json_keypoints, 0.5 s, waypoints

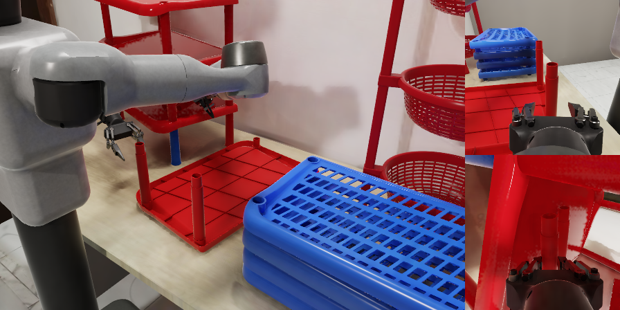R 654 208 184, 38 77 -51, -16 59 79, 28. L 287 71 154, -21 -89 -40, -97 23 0, 65. Camera -289 -820 713, 65 58 -48, 67 -75 0
{"right": {"points": [608.8, 115.2, 244.8, 658.3, 193.9, 165.2, 650.4, 222.4, 203.0]}, "left": {"points": [311.7, 177.8, 202.0, 245.2, 80.2, 154.3, 328.2, 61.0, 154.3]}}

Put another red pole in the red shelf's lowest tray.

{"right": {"points": [608.5, 117.6, 240.6, 658.5, 192.7, 156.1, 648.8, 228.2, 202.9]}, "left": {"points": [311.6, 177.0, 203.4, 244.6, 79.6, 155.8, 328.5, 59.8, 156.2]}}
